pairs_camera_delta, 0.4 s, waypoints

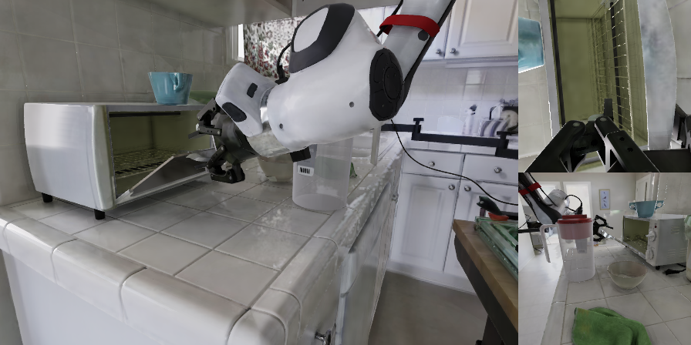R -109 -40 532, -69 14 71, 22 98 2, 52. Camera 215, 1 -97 -24

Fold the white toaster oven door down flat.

position x=+28 y=+55 z=+5 rotation rx=-5.6 ry=+2.1 rz=-5.1
